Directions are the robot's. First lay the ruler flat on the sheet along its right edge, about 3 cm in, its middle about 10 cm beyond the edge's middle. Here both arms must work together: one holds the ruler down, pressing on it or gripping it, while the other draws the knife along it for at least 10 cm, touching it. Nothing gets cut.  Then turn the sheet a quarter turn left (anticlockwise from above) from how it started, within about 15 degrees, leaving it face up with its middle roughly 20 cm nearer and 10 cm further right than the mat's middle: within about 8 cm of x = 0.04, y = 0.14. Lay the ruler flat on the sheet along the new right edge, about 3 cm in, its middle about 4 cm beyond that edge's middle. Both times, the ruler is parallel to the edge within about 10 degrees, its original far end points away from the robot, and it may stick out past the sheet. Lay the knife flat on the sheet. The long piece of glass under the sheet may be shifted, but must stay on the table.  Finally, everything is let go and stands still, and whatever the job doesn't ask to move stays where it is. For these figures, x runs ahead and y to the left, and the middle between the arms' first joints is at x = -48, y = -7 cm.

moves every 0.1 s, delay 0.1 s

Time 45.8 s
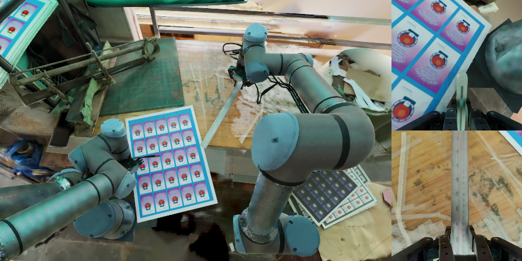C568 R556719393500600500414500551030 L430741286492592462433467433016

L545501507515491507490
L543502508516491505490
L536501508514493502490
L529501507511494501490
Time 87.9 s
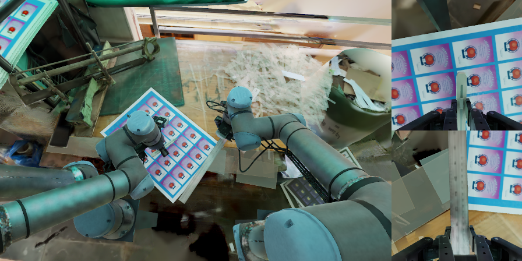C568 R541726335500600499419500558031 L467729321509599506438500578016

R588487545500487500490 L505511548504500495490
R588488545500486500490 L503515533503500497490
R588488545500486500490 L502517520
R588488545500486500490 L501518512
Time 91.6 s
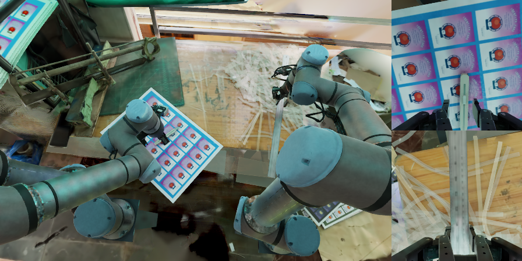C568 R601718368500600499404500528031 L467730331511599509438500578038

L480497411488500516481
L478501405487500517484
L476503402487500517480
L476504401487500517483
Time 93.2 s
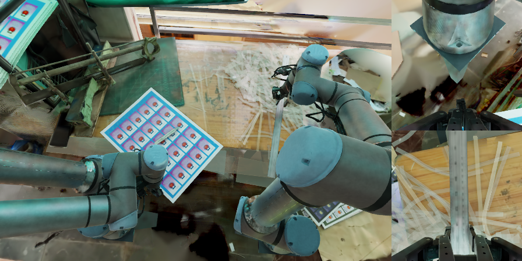C568 R601718368500600499404500528031 L456736275478596482438501578000

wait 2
L500502500
L500504500
L500507500
L500510500
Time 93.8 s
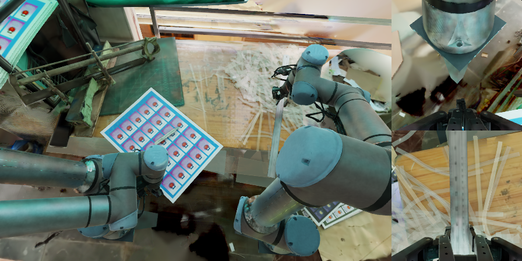C568 R601718368500600499404500528031 L456736275478596482438501578000

L500510500
L500510500
L502508502502500498500
L504505505503500497500
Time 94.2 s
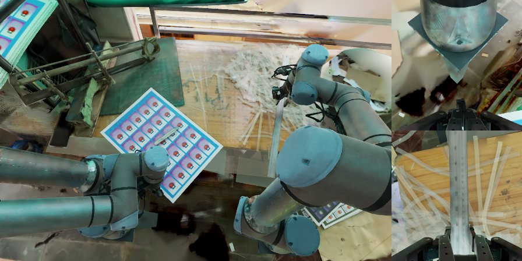C568 R601718368500600499404500528031 L456739275478596482438501578000

L512503508505500495500
L519502510507500493500
L532501511509500489500
L542501512512500486500
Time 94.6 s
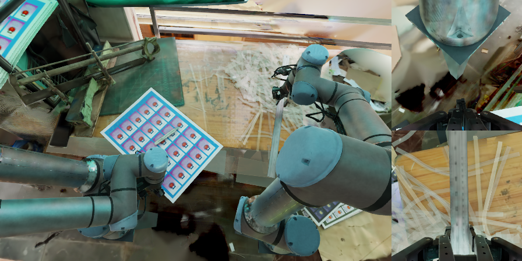C568 R601718368500600499404500528031 L459740277482597485438500578000

L551501515513500484500
L556501517513500483500
L558501520510500486500
L559500522506500490500
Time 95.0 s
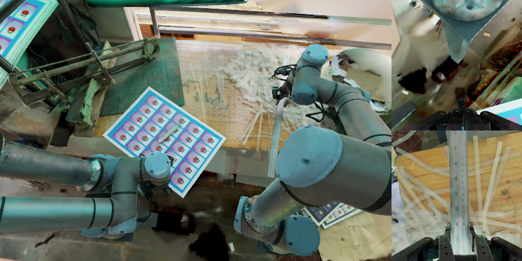C568 R601718368500600499404500528031 L470740280494600495438500578000

L559500525504495494500
L560499528502489497500
L558499531501484499500
L557499534501481500500
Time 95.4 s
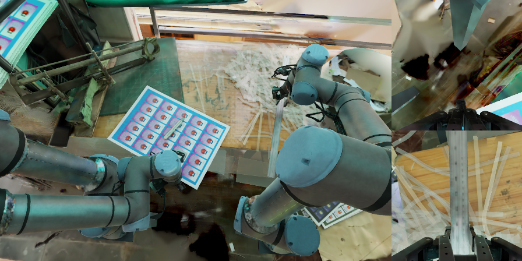C568 R601718368500600499404500528031 L485740287500600500434500575000

L555499537500479500500
L554499539500479500500
L552499542500478500500
L551499544500478500500
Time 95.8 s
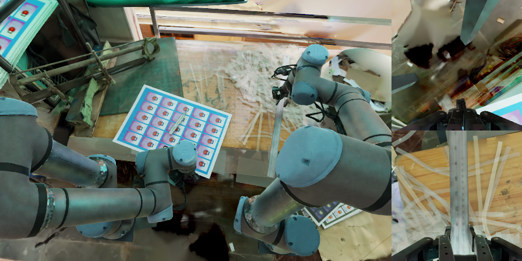C568 R601718368500600499404500528031 L496740295500600500424500565000

L548500546500478500500
L545500547500479500500
L537500541500482500500
L529500535500485500500
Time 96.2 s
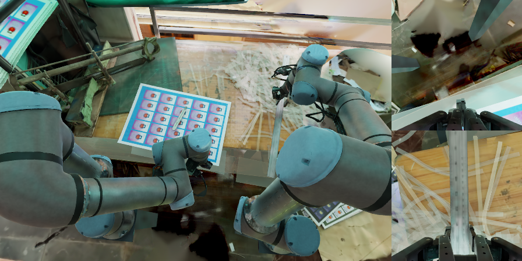C568 R601718368500600499404500528031 L508740306500600500413500549000

L500500500500500500500
hold
L494500494
L494500493500503500500
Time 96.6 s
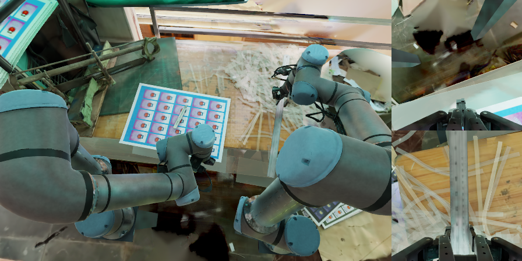C568 R601718368500600499404500528031 L509740307500600500412500548000

L496500496
L498500498
hold
hold
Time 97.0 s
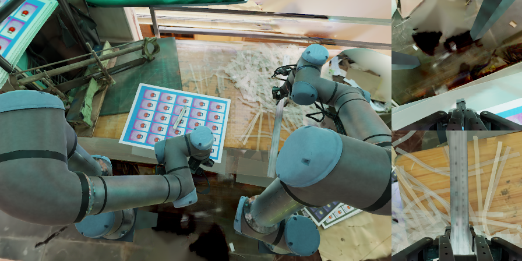C568 R601718368500600499404500528031 L508740305500600500413500549000

hold
L499498499
L499495498
L501492496
L504489495
L512490493500497500500
L521492492500495500500
L526495492500493500500
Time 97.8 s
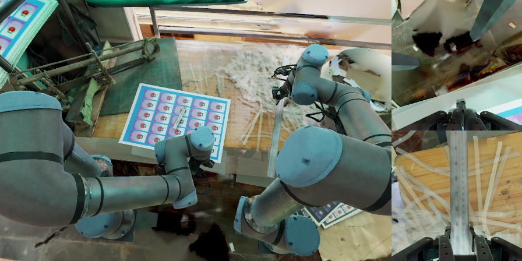C568 R601718368500600499404500528030 L509738304499600500413500549000

L529498492500492500500
L525501493500493500500
L521503494500495500500
L514505496500497500500
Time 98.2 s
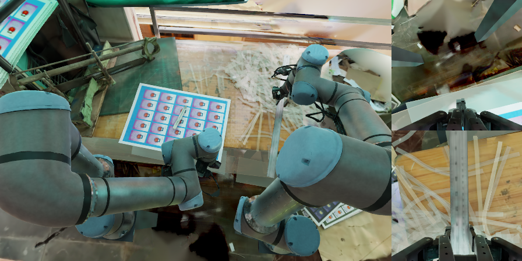C568 R601718368500600499404500528030 L515738303499600500410500543000

L509506498
L506506499
L504505500
L503503502
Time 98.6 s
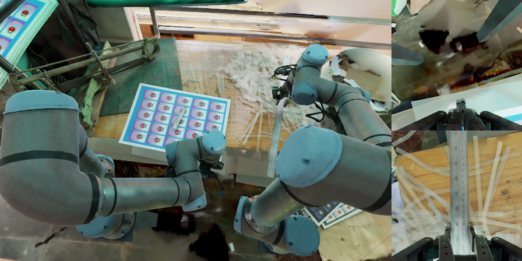C568 R601718368500600499404500528030 L518739302499600499409500542000

L503502504
L505501509
L507500513
L510499516
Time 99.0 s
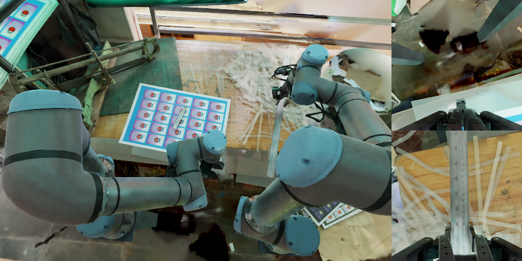C568 R601718368500600499404500528030 L518740302499600499409500542000

L513499518
L514499519
L516500520
L516500520
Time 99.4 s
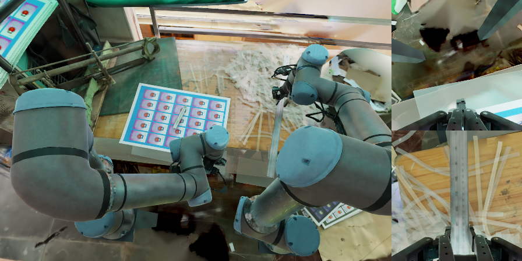C568 R601718368500600499404500528030 L521740307500600499409500542000

L516500521
L516500521
L516500521
L516499522
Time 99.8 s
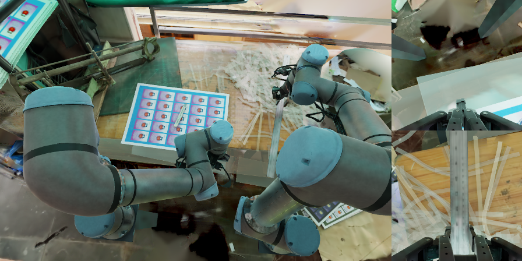C568 R601718368500600499404500528030 L525740311500600499409500542000

L515499522
L515499522
L514500522
L514500522501499500500
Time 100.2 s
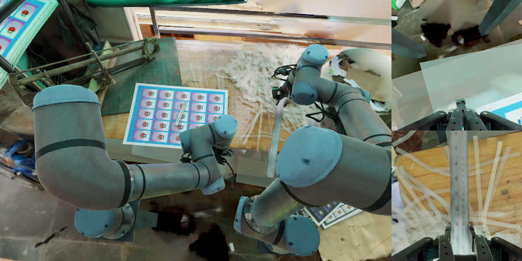C568 R601718368500600499404500528030 L528740316500600499409500542000

L514500523
L514500525501495500500
L515500528500492500500
L517500534500488500500
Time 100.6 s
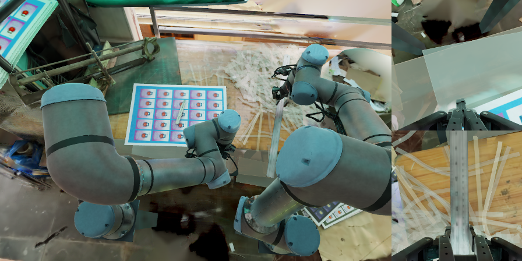C568 R601718368500600499404500528030 L532740321500600500409500540000

L518500539500484500500
L518501544500481500500
L517501548500480500500
L515501549500479500500
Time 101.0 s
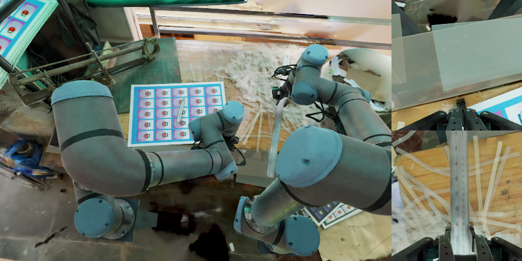C568 R601718368500600499404500528030 L536740330500600500404500529000

L513501550500479500500
L509501542500483500500
L500500500500500500500
L500500500500500500500
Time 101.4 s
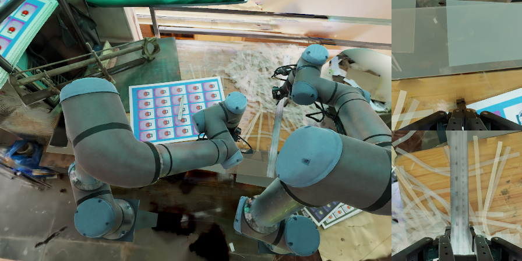C568 R601718368500600499404500528030 L538740338500600500401500517000

L498500493
L498500493
L498500495
L499500497
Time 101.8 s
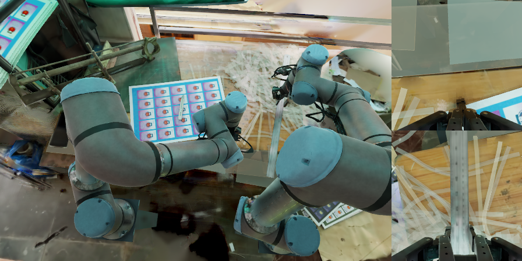C568 R601718368500600499404500528030 L538740338500600500402500518000

hold
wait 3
L499495500
L499491500
L499479502
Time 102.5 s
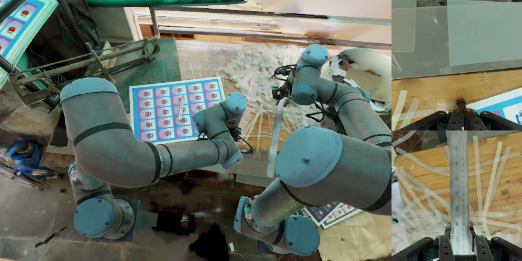C568 R601718368500600499404500528031 L538740338500600500402500518000

L500468506
L503466525500507500500
L504469543500514500500
L507478565500522500500
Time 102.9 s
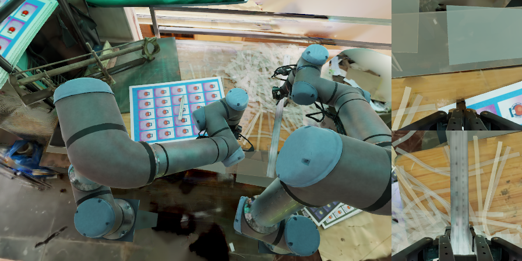C568 R601718368500600499404500528031 L538733340500600500402500521000

L508486582500527500500
L508493593500530500500
L508496600500532500500
L508498603500533500500
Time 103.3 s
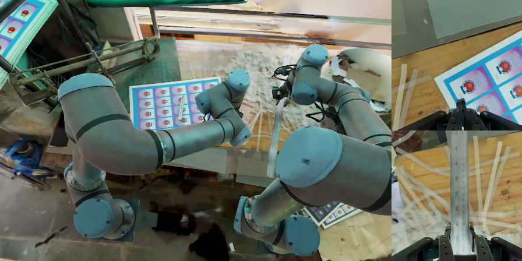C568 R601718368500600499404500528031 L540730357500600500408500539000

L508499604500534500500
L508500605500534500500
L508500605500534500500
L507501602500534500500
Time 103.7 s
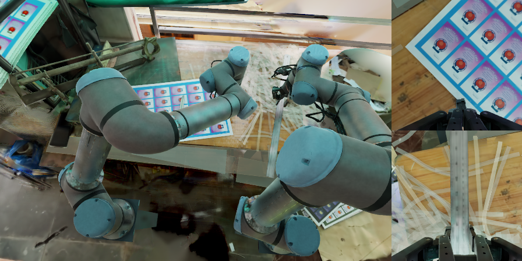C568 R601718368500600499404500528031 L542730381500600500423500563000

L507502598500534500500
L505507581500527500500
L504512565500521500500
L501516544500513500500
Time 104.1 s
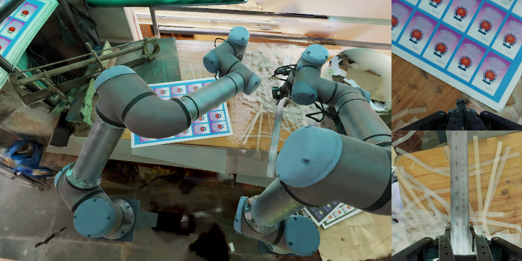C568 R601718368500600499404500528031 L544730404500600500442500582000

L500519527500507501500
L499517515500504501500
L499515508
L499510504
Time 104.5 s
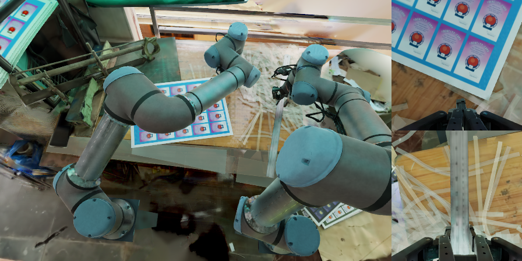C568 R601718368500600499404500528031 L544735412500600499449500586000

L499506503
L499503502
L499501502
hold
